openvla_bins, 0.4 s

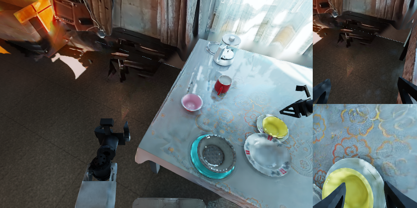R 624 32 749, -46 22 86, 84 -19 50, 49. L -177 89 683, 1 -58 81, 100 -1 -2, 89. Base. Head 0 57. Camera 763, -2 -54 -84

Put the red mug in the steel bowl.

70 69 155 147 131 88 142 128 128 128 128 128 128 254 128 128 128 128 128
